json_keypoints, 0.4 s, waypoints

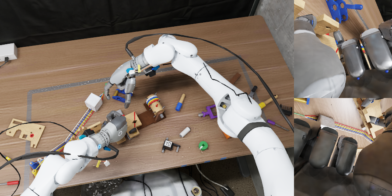R 546 90 182, -45 7 -89, -69 -66 30, 77, tips -73 -118 233, -71 -211 234, -30 -145 134, -9 -147 130, 10 -154 122. L 511 139 98, 84 21 -49, 26 -96 4, 35, tips -62 146 224, -63 194 226, -30 153 127, -9 155 123, 10 161 115. Camera 47 80 1131, 46 -9 -88, -19 -98 0
{"right": {"points": [600.7, 81.7, 289.1, 580.1, 122.4, 167.9, 512.9, 58.2, 196.9], "thumb": [-73.1, -118.3, 233.4], "index": [-71.1, -211.1, 233.8], "middle": [-29.9, -144.6, 134.2], "ring": [-9.0, -146.8, 130.5], "little": [10.0, -153.5, 122.4]}, "left": {"points": [409.3, 113.9, 157.7, 517.8, 112.1, 99.6, 503.4, 165.4, 97.2], "thumb": [-62.2, 146.0, 224.2], "index": [-62.8, 193.8, 225.9], "middle": [-29.8, 152.9, 127.1], "ring": [-9.0, 154.8, 123.4], "little": [10.4, 160.5, 115.1]}}

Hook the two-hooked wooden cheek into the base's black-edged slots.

{"right": {"points": [599.5, 81.2, 289.7, 581.4, 123.4, 168.1, 511.2, 58.1, 197.1], "thumb": [-72.9, -118.9, 233.5], "index": [-70.7, -210.0, 233.9]}, "left": {"points": [405.3, 113.2, 152.3, 508.4, 128.2, 91.9, 503.1, 147.7, 91.1], "thumb": [-62.2, 145.9, 224.3], "ring": [-9.0, 154.7, 123.5]}}
